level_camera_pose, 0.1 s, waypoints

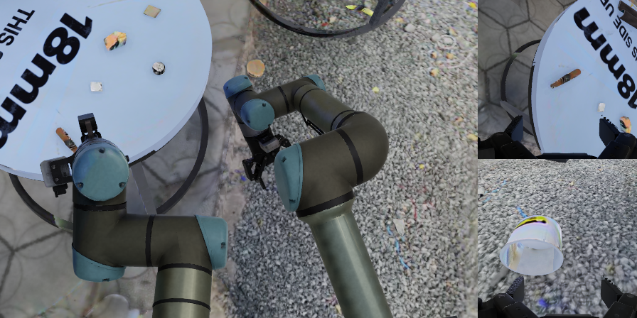R 110 1582 578, 37 72 -59, -85 0 -53, 88. L -267 1016 425, -26 85 46, -21 -52 83, 88. Camera 1655, 0 93 38, 100 0 0
R527895395537572441415500447088 L433754356474585546479448583088

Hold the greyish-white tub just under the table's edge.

R527895395537572442415500447088 L427762361468583546530463588088
